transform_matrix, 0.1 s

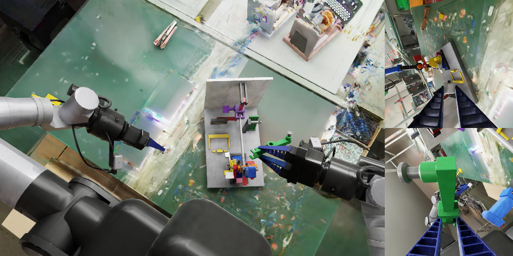R 354 -39 340, -7 96 -28, -50 -28 -82, 25. L 239 219 192, 14 -75 -64, -2 65 -76, 21. Camera 118 25 1130, 24 15 -96, 53 -85 0
right matrix: 0.861 -0.504 -0.070 0.354 -0.086 -0.280 0.956 -0.039 -0.502 -0.817 -0.284 0.340; gripper: 0.025
left matrix: -0.990 -0.017 0.139 0.239 -0.117 0.647 -0.754 0.219 -0.077 -0.762 -0.643 0.192; gripper: 0.021

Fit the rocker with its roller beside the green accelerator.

right matrix: 0.865 -0.495 -0.079 0.352 -0.072 -0.279 0.957 -0.033 -0.496 -0.823 -0.278 0.345; gripper: 0.000
left matrix: -0.967 0.198 0.161 0.265 -0.017 0.580 -0.815 0.175 -0.254 -0.790 -0.557 0.224; gripper: 0.000
